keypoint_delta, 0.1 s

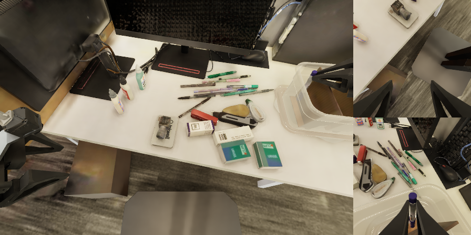R 388 314 312, -69 53 49, 50 -15 85, 10. L -217 291 73, 43 87 24, 49 0 -87, 56. Base. Camera 461, 0 87 50, 100 0 0

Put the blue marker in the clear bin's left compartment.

R500500500493503488507498512 L500500500502500496498500504 B500500500
